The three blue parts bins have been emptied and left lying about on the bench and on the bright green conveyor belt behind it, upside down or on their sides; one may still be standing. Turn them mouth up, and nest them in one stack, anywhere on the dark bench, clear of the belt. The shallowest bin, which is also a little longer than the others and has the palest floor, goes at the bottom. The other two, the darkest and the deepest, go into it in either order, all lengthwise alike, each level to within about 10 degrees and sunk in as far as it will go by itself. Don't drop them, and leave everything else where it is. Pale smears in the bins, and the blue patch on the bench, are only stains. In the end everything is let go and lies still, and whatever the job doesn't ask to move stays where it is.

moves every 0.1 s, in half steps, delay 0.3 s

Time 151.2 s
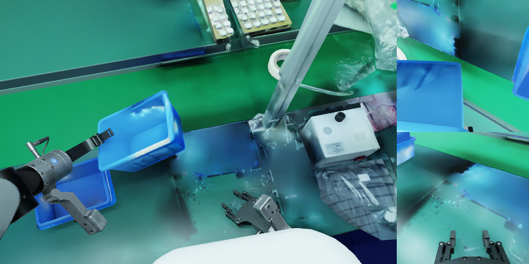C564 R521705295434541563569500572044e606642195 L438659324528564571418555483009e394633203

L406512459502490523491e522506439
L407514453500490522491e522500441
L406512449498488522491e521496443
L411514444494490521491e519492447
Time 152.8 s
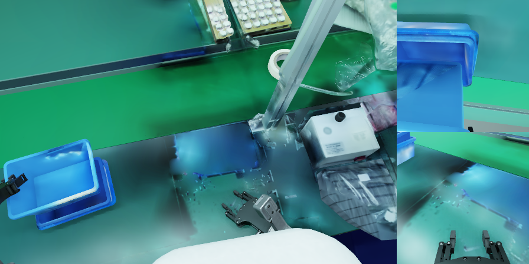C564 R521705295434541563569500572044e606642195 L390663298487570570406514469009e404631175

L498508500
L500512500498500498491
L500512498e487474495
L502510500e485470495
L500512498496502499491
L500512500
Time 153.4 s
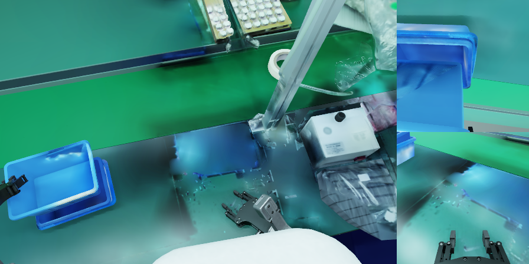C564 R521705295434541563569500572044e606642195 L389665298487570570406514469009e404631174

L500510500498500498491
L500510500499500496491
L500510500
L500510500e494486499
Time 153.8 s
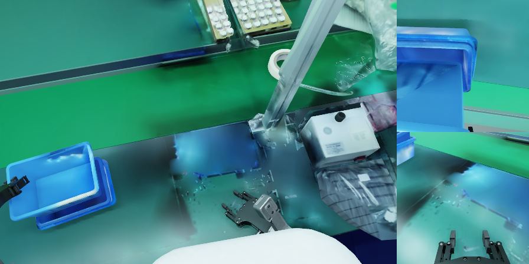C564 R521705295434541563569500572044e606642195 L389667298488572569406515469009e402627174

L502510500e492484498
L502510500
L500510500
L500510500
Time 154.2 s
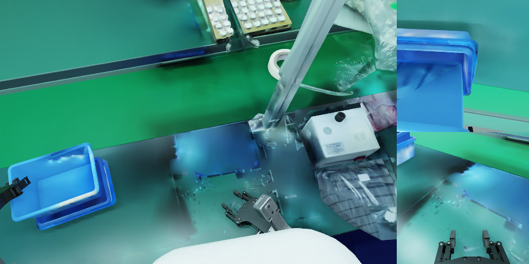C564 R521705295434541563569500572044e606642195 L389669298489572569406516469009e402626174

L500510500
L502510502
L500512502
L500510500
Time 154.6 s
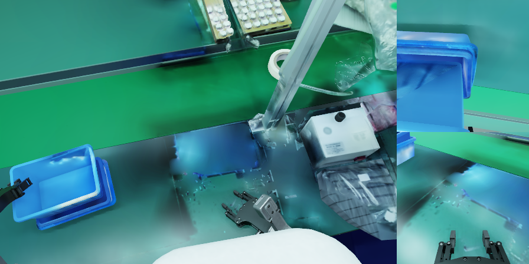C564 R521705295434541563569500572044e606642195 L389671298489572569406516469009e401625174

L500510500
L502510500
L502510500
L500510500
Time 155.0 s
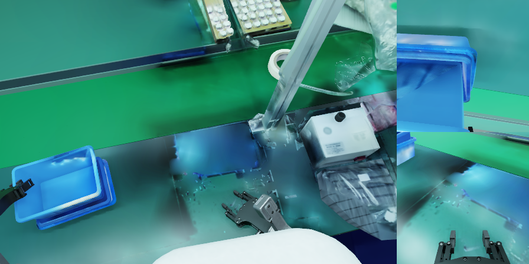C564 R521705295434541563569500572044e606642195 L389673298489572569406516469009e401625174

L500512500
L500512500
L502510500
L502510502
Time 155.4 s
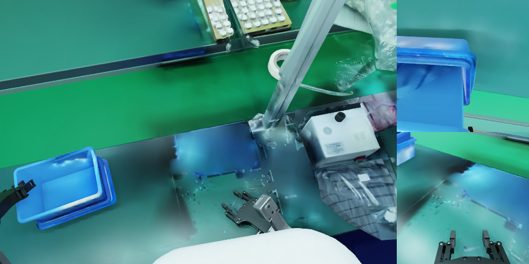C564 R521705295434541563569500572044e606642195 L389675298489572569406516469009e401625174

L502510502
L500500500
L500500500
hold
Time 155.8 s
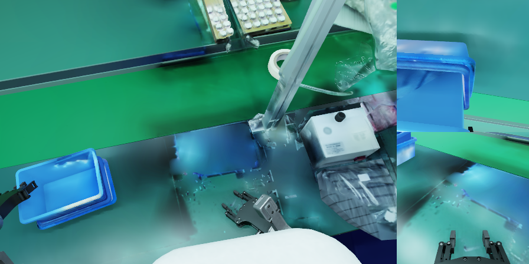C564 R521705295434541563569500572044e606642195 L389677298489572569406516469009e401625174

hold
hold
R500488500 L500500500500500500531
R500476500 L500500500500500500531
R500468502 L500500500500500500525
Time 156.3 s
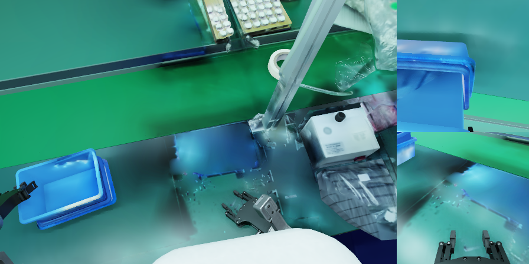C564 R521705295434541563569500572044e606642195 L389677298489572569406516469009e401625174

R502480500 L500500500500500500507
R502486500 L500488498
R500488500 L501478496
R500486502 L499470494
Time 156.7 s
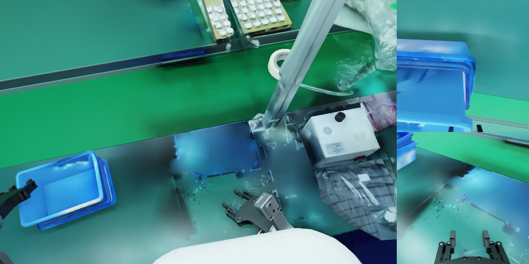C564 R521700295434541563569500572044e607640194 L389677298489572569406516469038e401625173

R500486500 L499472494
R500486500 L499470494
R500486500 L501472494
R502488502 L499472494
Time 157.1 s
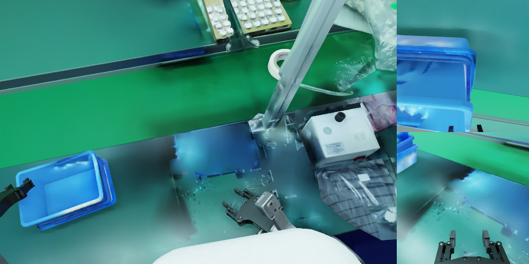C564 R521698295434541563569500572044e608640194 L389672297490572569406516469038e402625173

R502490502 L499480496
R500492500 L498482498
R500490500 L500482498
R500490500 L500478500e494484499
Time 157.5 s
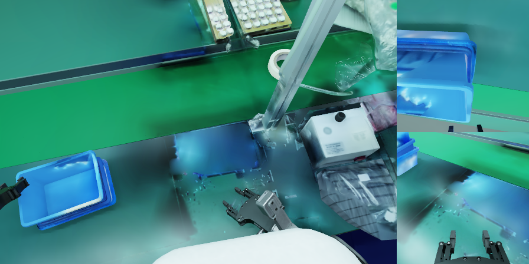C564 R522696295434541563569500572044e608639193 L389667296490572569406516469038e402625172

R500492500 L500480500e492480498
R500494500 L498484498
R502494500 L498486498
R502492502 L500488498
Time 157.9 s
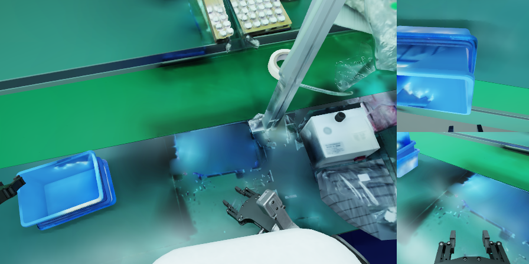C564 R521694295434541563569500572044e608638193 L389663296490572569406516469038e402624172

R500494502 L500488500
R500494500 L500488500e494484499
R500494500 L500488500e492480498
R500494500 L500492498
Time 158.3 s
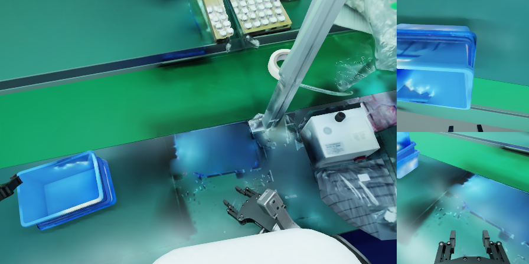C564 R522693295434541563569500572044e609637193 L389661296490572569406516469039e401622172

R500496500 L500492498
R502496500 L500490498
R502494502 L500490498
R500494502 L500488500
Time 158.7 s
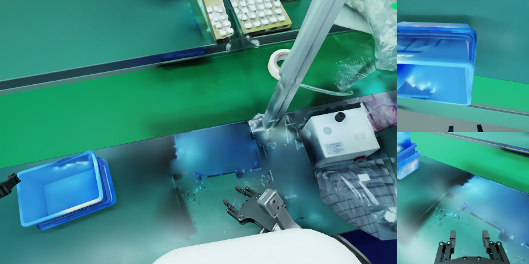C564 R521692295434541563569500572044e609637193 L389658296490572569406516469039e400620172

R500494500 L500488500e494484499
R500494500 L500488500e494482499
L500494498
hold
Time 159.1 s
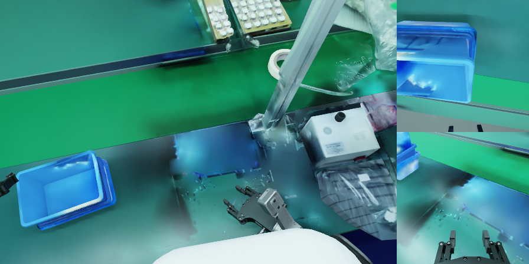C564 R521691295434541563569500572044e609637193 L389656296489572569406516469039e400620172

hold
hold
hold
hold
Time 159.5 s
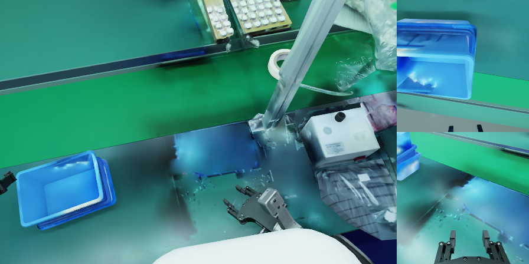C564 R521691295434541563569500572044e609637192 L389655296489572569406516469039e399618172

hold
hold
hold
hold
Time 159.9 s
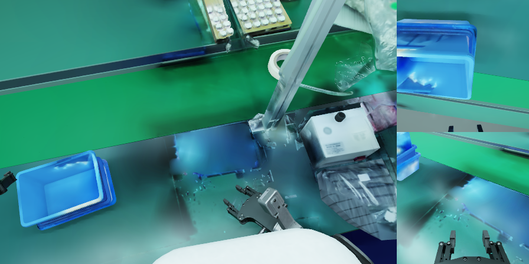C564 R522691295434541563569500572044e609637192 L389655296489572569406516469039e399618172

hold
hold
hold
hold
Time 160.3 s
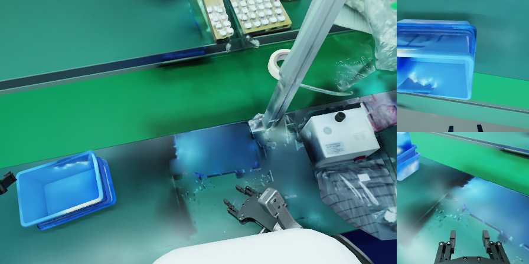C564 R522691295434541563569500572044e609637192 L389655296489572569406516469039e399618172

hold
